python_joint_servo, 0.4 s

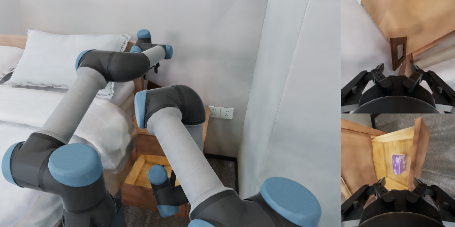R joints -143 -13 112 -225 -103 120, 412 162 344, 59 17 -79, -80 0 -60, 85. L joints -181 -23 28 -113 -90 124, 956 364 699, 30 0 -95, -78 58 -25, 85. Camera -355 -80 1202, 84 20 -50, 23 -97 0
right.servo_j([-2.490, -0.225, 1.947, -3.928, -1.798, 2.090])
right.gripper.move(0.085)
left.servo_j([-3.165, -0.401, 0.486, -1.966, -1.564, 2.161])
left.gripper.move(0.085)

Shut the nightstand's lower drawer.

right.servo_j([-2.467, 0.193, 1.658, -4.522, -1.824, 1.872])
